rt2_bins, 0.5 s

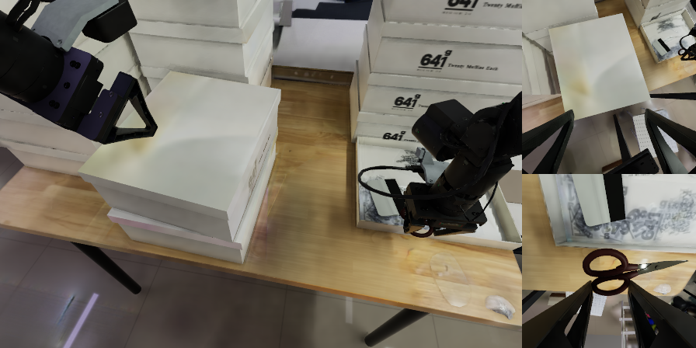R 290 -203 93, 2 1 -100, -7 -100 -1, 49. L 283 255 350, 46 -24 -85, -47 -88 0, 98. Camera 25 63 553, 64 6 -77, 6 -100 -3

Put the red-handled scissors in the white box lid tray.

0 219 83 122 126 136 119 234 128 128 128 128 128 128 1
